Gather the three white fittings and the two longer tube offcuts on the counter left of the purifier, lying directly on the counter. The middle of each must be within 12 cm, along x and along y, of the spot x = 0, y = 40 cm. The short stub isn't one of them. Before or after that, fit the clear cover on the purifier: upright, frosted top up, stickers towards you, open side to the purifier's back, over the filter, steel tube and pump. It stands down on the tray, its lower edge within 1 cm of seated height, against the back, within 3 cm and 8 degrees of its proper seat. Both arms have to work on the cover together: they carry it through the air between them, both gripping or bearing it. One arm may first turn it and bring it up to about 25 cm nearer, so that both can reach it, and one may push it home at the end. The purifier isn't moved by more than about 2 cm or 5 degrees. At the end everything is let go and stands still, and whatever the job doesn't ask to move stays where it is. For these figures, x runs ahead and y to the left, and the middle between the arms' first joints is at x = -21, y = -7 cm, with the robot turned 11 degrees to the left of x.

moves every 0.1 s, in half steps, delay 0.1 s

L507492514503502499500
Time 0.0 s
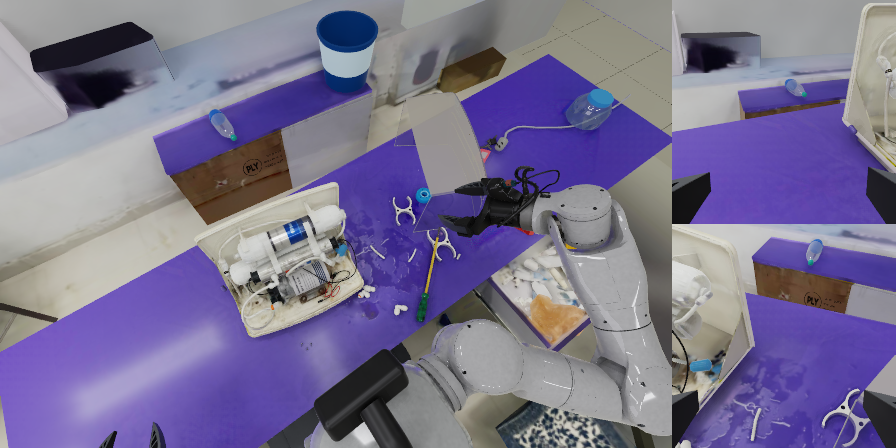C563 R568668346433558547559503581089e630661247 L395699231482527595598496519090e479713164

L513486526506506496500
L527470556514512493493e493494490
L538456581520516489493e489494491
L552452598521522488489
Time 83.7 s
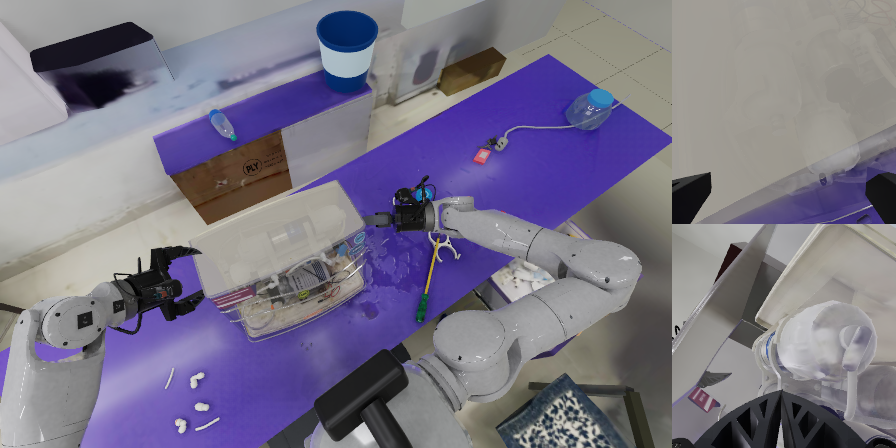C563 R513688344400505497503587549000e623647294 L424678309547569555516555418089e403648195

R489492486 L520490505502504496500
R490490484 L520490505503504497500
R490490484 L521490503503504497500
R489490486 L521490503503504497500
R489490486 L520490505503504497500
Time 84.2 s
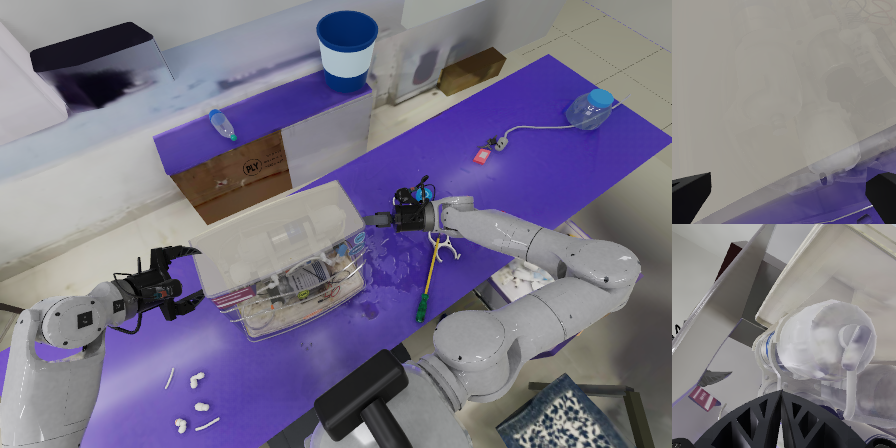C563 R513688344400505497502588548000e623648295 L424678309547569555516555418089e403648195

R490490484 L520490505503504497500
R490490484 L520490505502504496500
R490490484 L520490505502504496500
R490490484 L521490503503506497500
R490492484 L521490503503506497500
R490492484 L521490503
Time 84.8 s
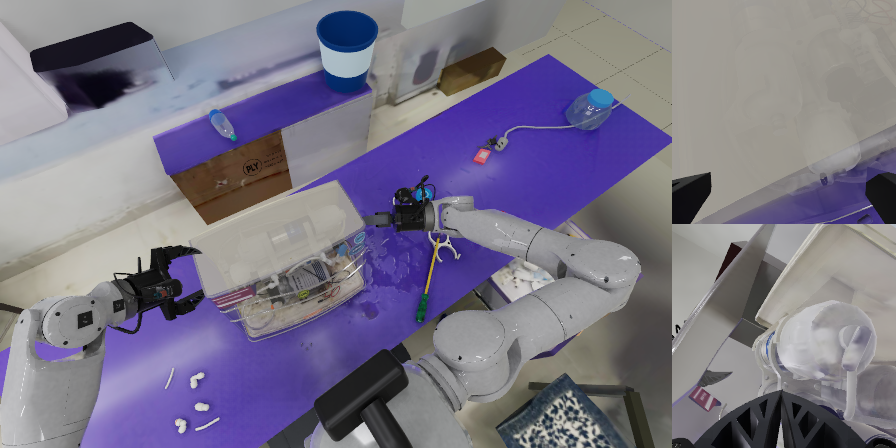C563 R513688344400505497502588548000e623648295 L424679309547569555516555418089e403648196

R490490484 L521490503
R487496490500496504500 L517494510
R486500498500494504500 L514500517
R484510501498494504500 L512510523
R483516503498496504500 L511516525
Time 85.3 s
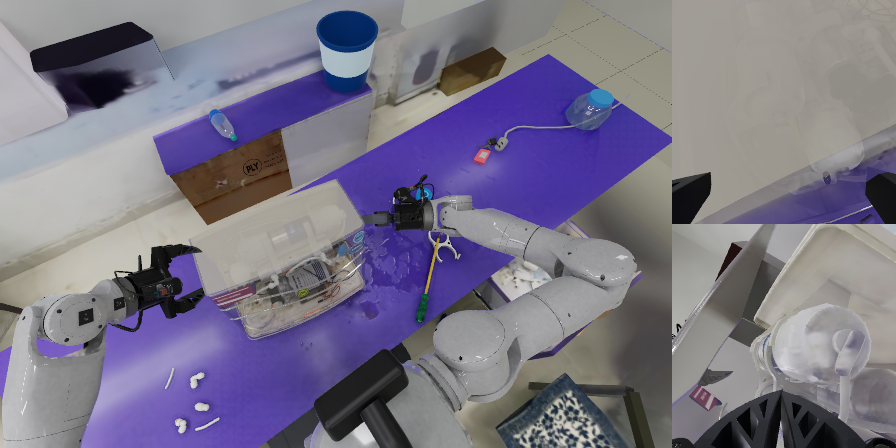C563 R513690346400504496502587549000e622649296 L424680311547569555515555418089e403648197

R485516500 L512514521
R486514496498496504500 L517512516
R488508492500496504500 L517508512505504498500
R487506490500494504500 L518506508505504498500
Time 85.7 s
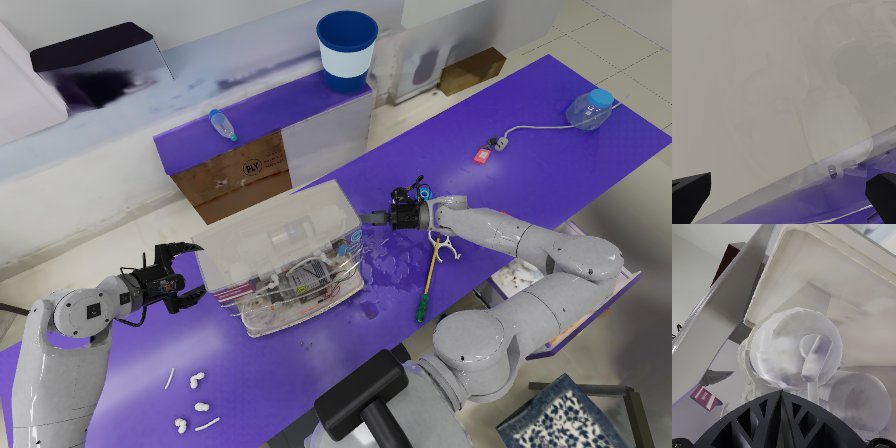C563 R512694348400504497502587549000e621652299 L423684314547569555515555418089e402649199

R488502488498494504500 L520498505
R489496486 L521492503
R490492484 L521492503
R490492484 L521492503
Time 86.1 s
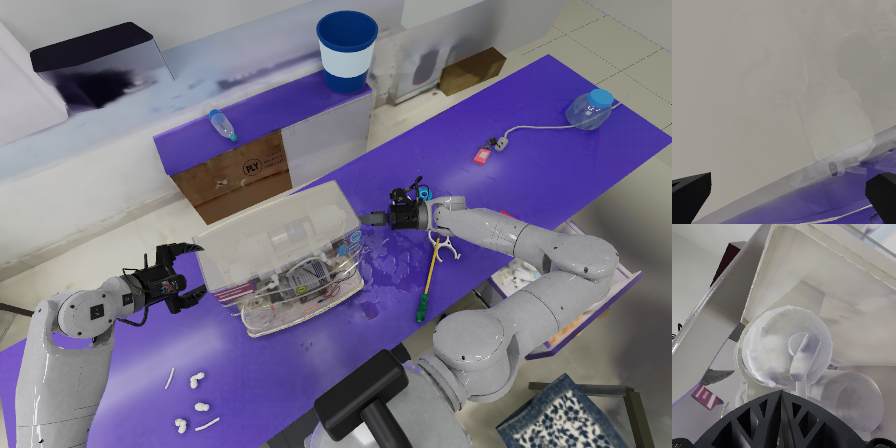C563 R512695349400504496502587549000e620653300 L422686314546569556516556418089e402649199

R490492484 L521490503
R490492484 L521490503
R490492484 L521492503
R490492484 L521492503
R490492484 L521490503
R490492484 L521490503
R490492484 L521490503
R490492484 L521490503
R490492484 L521490503
R495496491499498502500 L513494501501502498500
R499498497 L504498500
R508494502500500500500 L494496495500502500500
R519492506 L484492491
R548482506500500500522 L466480469
R568476505500500500522 L453470448
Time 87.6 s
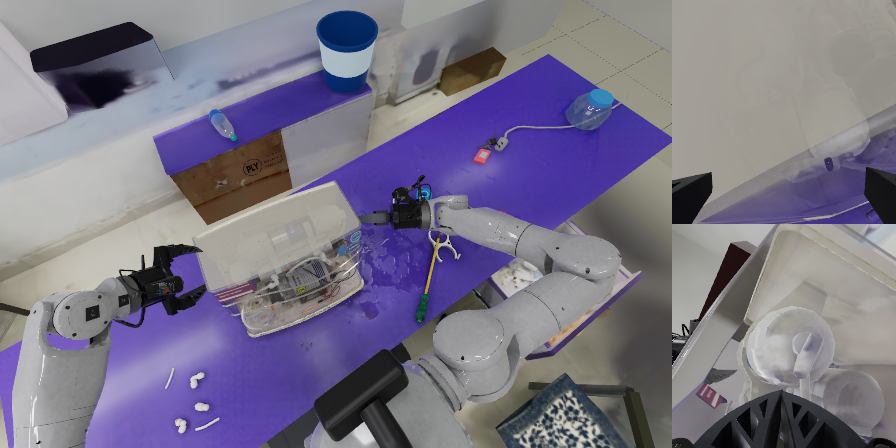C563 R515694349400503495501587549003e621651298 L421685312547569555514555418088e403649198

R577472496501502498540 L455462435
R576470484501502498538 L465460431
R556478484501502498537 L479468449
R535488490499502497519 L486478467
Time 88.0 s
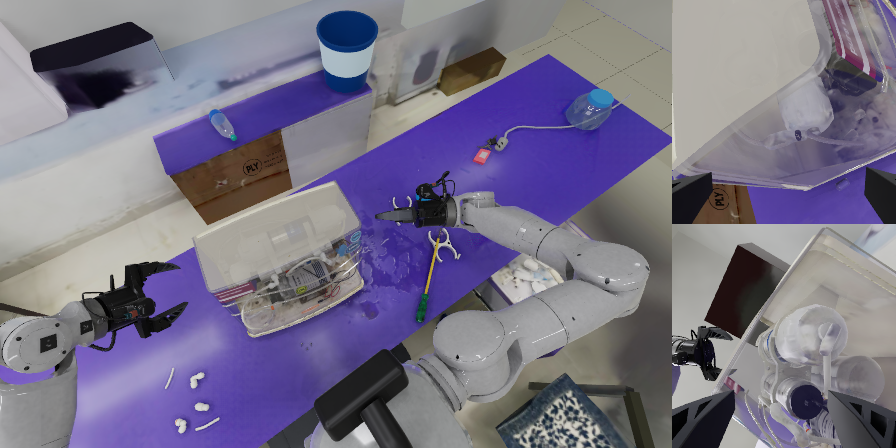C563 R530687347400503496501587549063e624644291 L412678299547569555515555418088e404649189

R514496493498500499507 L496488485
R505500498 L498494495
L501496498
L501496498
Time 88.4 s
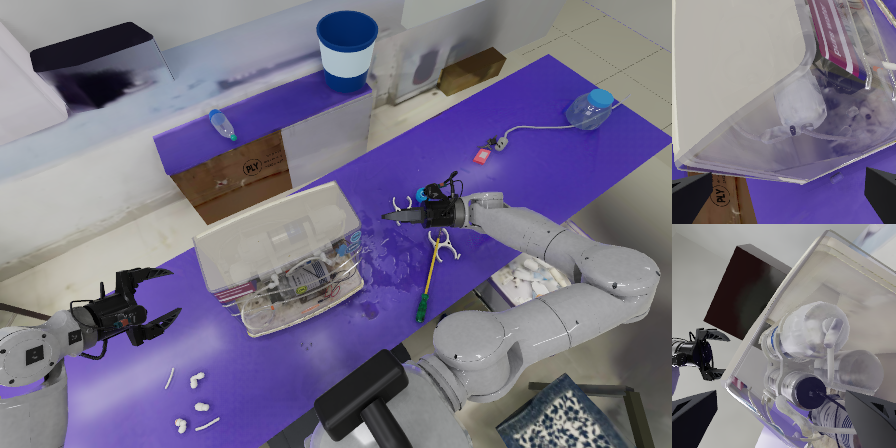C563 R532686346400504496501587549069e625642289 L411677297547569555515555418088e404649187

hold
hold
hold
hold
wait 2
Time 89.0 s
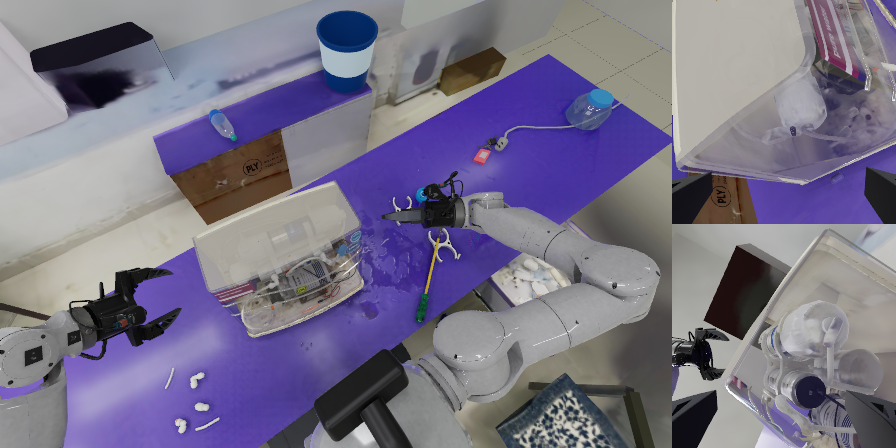C563 R532686346400504496501587549069e625642289 L412677297547569555515556418088e405649187

hold
hold
hold
hold
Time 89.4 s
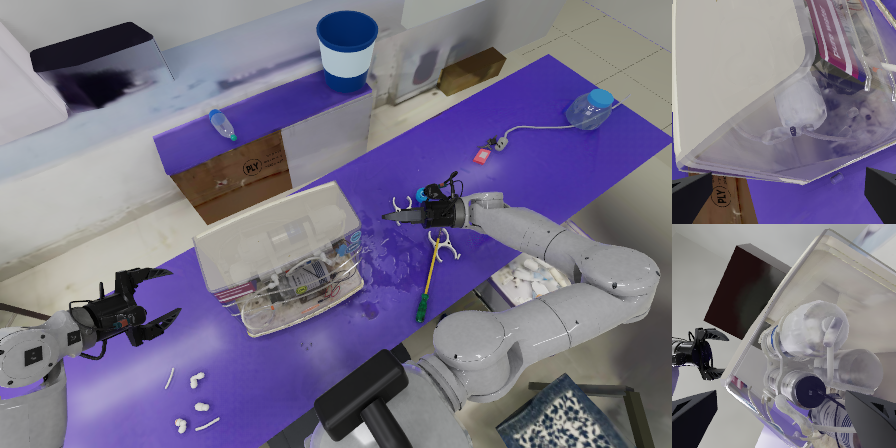C563 R532686346400504496501587549069e625642289 L412677297547569555515556418088e405649187

hold
hold
hold
hold
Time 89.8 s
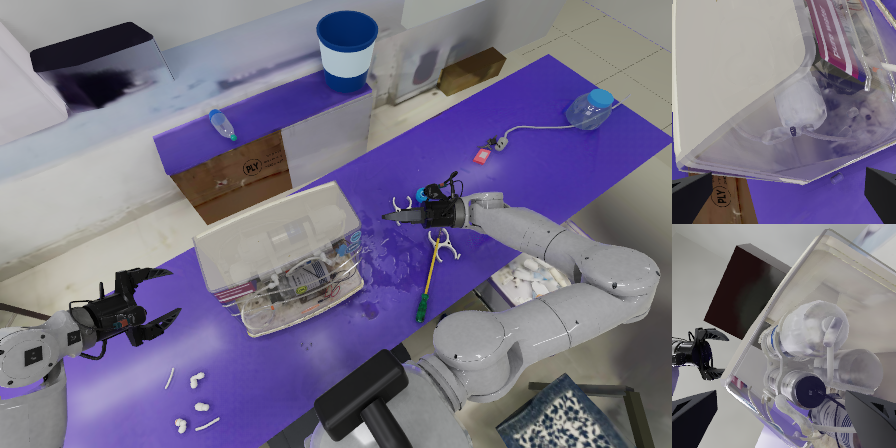C563 R532686346400504496501587549069e625642289 L412677297547569555515556418088e405649187

done
